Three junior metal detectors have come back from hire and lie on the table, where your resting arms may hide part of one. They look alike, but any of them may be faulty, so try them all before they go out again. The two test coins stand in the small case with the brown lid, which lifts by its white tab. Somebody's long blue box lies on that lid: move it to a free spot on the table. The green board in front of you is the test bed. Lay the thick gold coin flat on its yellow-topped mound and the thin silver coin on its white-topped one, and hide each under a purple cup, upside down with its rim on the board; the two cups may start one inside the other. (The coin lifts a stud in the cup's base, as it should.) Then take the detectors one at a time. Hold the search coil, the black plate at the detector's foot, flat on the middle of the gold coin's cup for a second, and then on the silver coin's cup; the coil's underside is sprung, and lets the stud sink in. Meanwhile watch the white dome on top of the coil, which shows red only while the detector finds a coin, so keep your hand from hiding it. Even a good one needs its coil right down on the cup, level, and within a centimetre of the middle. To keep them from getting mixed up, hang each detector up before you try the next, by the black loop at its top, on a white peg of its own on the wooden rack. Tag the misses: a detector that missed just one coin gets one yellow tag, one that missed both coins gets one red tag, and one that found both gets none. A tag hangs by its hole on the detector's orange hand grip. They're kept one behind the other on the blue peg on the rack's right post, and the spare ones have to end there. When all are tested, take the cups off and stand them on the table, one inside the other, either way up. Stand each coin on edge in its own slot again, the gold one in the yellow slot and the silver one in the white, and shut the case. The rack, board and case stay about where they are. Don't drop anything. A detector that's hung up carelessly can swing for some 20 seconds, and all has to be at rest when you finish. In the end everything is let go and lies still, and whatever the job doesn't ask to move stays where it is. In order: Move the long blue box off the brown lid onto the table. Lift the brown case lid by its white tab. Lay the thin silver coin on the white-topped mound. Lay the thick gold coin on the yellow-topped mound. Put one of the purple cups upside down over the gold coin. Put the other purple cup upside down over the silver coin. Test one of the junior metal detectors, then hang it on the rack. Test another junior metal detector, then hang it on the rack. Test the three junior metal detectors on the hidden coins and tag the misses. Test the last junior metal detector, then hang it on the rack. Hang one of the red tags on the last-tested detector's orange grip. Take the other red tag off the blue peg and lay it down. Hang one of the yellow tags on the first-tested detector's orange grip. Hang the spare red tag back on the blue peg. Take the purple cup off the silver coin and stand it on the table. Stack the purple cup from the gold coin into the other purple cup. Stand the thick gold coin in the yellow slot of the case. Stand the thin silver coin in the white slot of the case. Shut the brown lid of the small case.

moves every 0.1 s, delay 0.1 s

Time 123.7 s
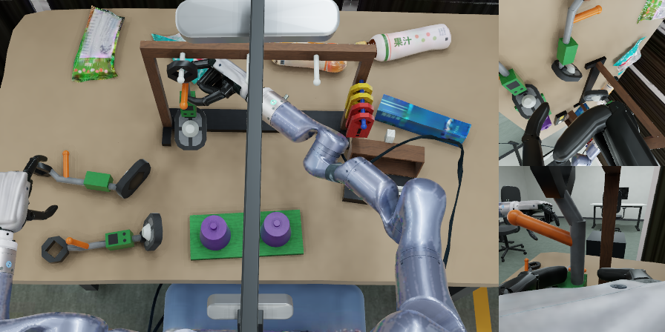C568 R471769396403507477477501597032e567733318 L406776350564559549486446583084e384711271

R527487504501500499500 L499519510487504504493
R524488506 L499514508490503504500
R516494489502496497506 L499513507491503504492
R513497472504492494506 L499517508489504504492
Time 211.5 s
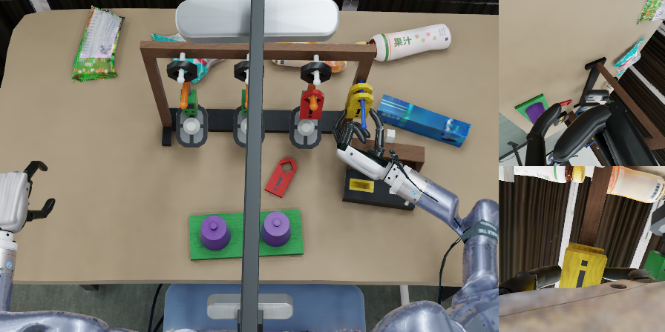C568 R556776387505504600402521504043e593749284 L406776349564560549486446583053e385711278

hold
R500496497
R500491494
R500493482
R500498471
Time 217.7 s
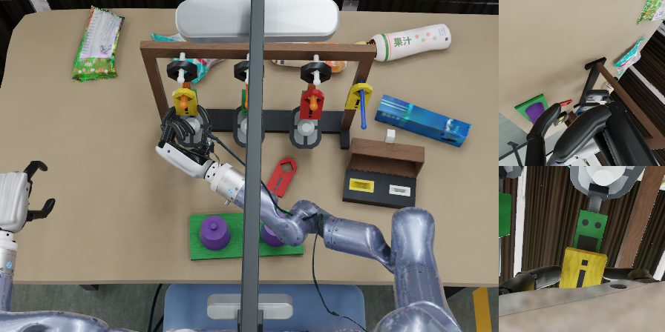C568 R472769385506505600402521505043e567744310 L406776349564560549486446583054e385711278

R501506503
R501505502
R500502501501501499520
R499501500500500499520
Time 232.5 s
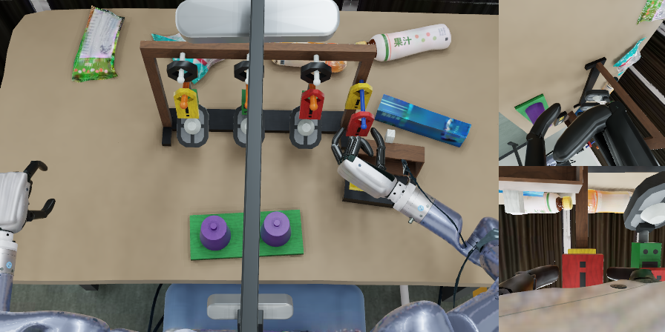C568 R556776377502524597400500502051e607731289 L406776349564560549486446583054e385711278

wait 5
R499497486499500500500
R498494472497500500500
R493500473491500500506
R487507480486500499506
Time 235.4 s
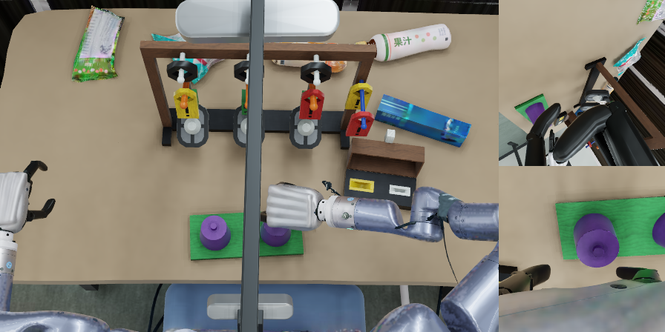C568 R521795341500599512400500501071e604701308 L406776349564560549486446583055e385711278

R494502497495500500505
R494503496495500500500
R494502497496499500500
R495502497496499500500
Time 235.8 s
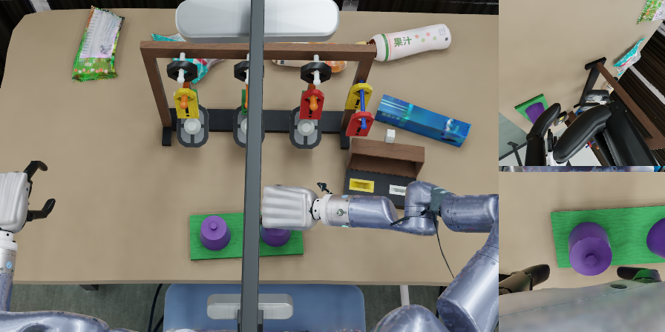C568 R518796339500600505400500501073e600700311 L406776349564560549486446583055e385711278

R495502498496499500500
R495502497496499500500
R496501498
R497500500
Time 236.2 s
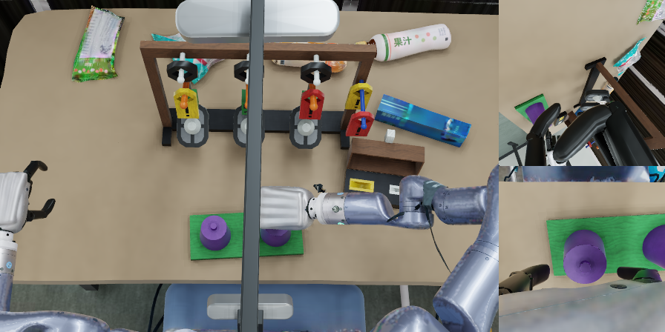C568 R517797338500600499400500500073e597699314 L406776349564560549486446583055e385711278

hold
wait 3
R500506501
R500511500
R500512499
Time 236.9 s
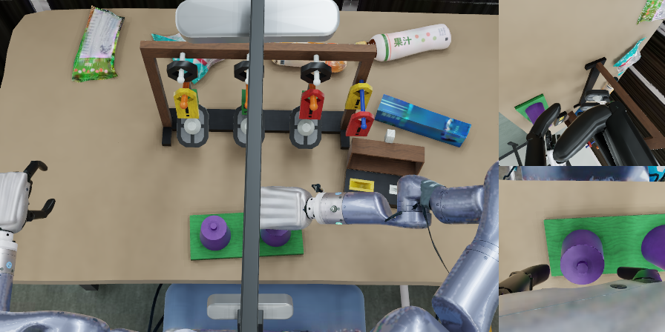C568 R516799338500600499400500500073e596700315 L406776349564560549486446583055e385711278

R500506500
R500505500
R500506500
R501507499
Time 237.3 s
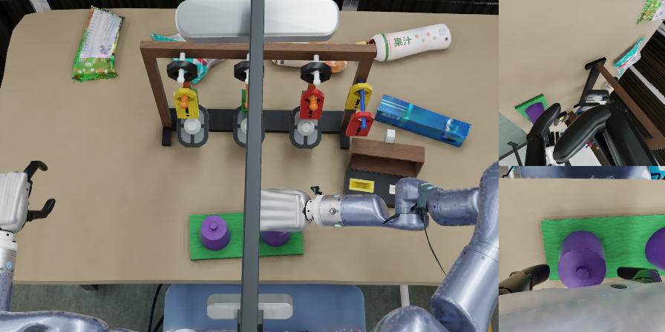C568 R516802338500600499400500500073e596703315 L406776349564560549486446583055e385711278

R501507500
R500507500
R500506500
R500503499500500500462
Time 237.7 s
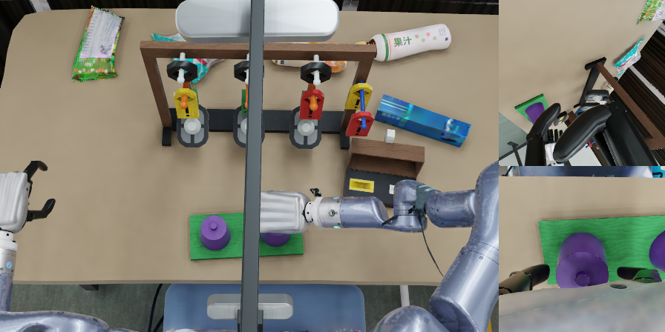C568 R516805338500600499400500500073e596705315 L406776349564560549486446583055e385711278

R501501499500500500462
R500500500500500500483
R500500500500500500488
R500500500500500500488
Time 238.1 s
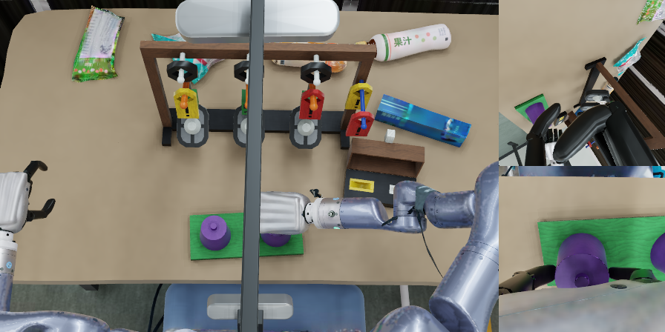C568 R516805338500600499400500499055e596705315 L406776349564560549486446583055e385711278

R500500500500500500488
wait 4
R500485500
R500470500
R501460502
R503459501
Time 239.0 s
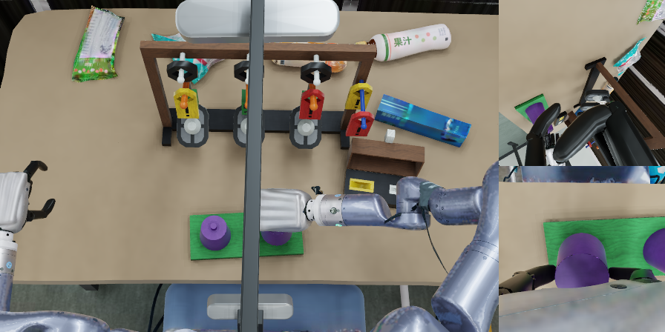C568 R516798337500600498400500499055e597699314 L406776349564560549486446583055e385711278

R515471496501503500490e516475482
R527483490501504500490e524485475
R530493489500504499490
R528499490500503500490
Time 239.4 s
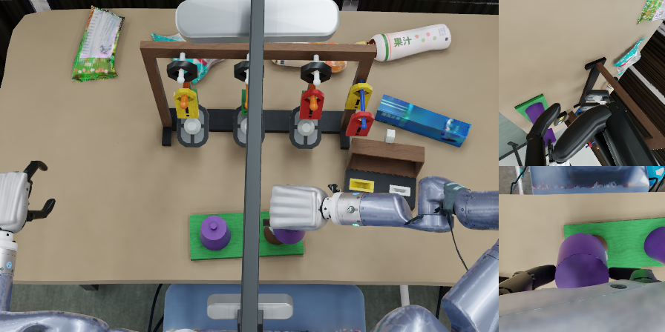C568 R523788334500600498400500503055e603690308 L406776349564560549486446583055e385711278

R530505488500503500490
R526507489500503500490
R521513491500503500490e513511485
R521520491
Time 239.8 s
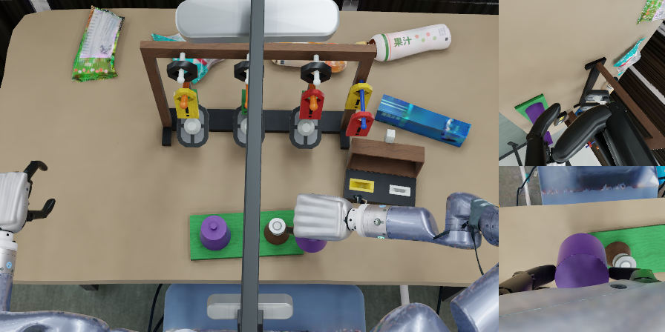C568 R534790330500600499400500507055e608689301 L406776349564560549486446583055e385711278

R520522492
R511513494
R508511495500501501490
R509511496
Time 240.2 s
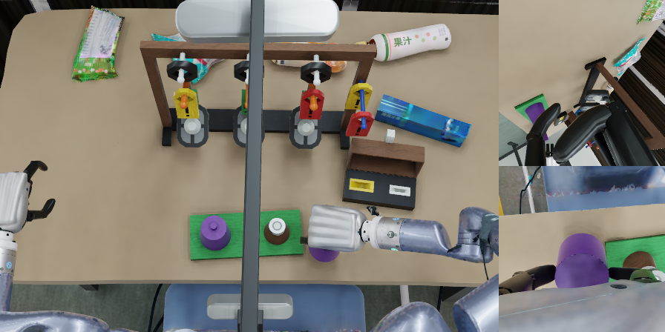C568 R540797328500600499400500509055e611694298 L406776349564560549486446583055e385711278

R510512495
R507509496500501500490
R506507496
R505506497
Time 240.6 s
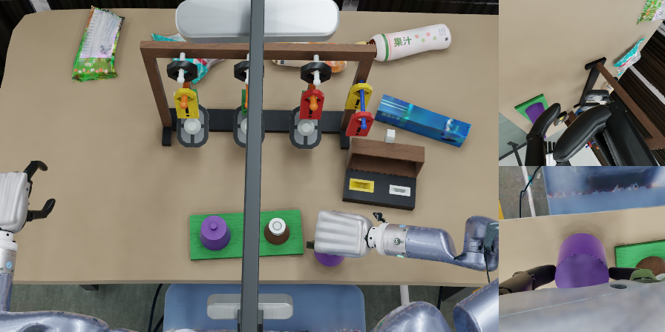C568 R544801326500600499400500510055e612697296 L406776349564560549486446583055e385711278

R504505498
R504505498
R504505498
R504505498
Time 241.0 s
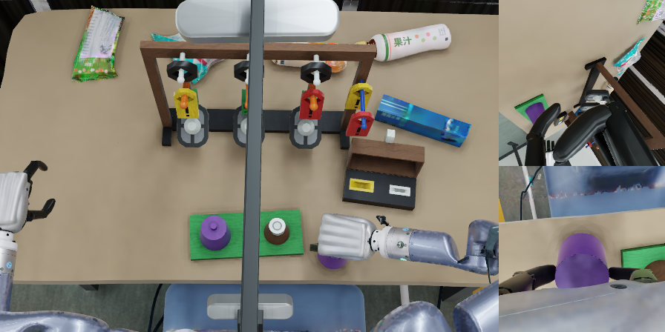C568 R546803325500600499401500510055e613699296 L406776349564560549486446583055e385711278

R503503498
R501501499e503503495
hold
hold
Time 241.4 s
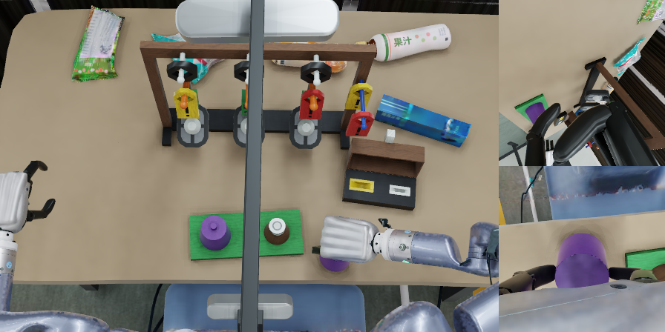C568 R547804325500600498401500510055e613700295 L406776349564560549486446583055e385711278

hold
hold
R500503500
R500506501
R500507501
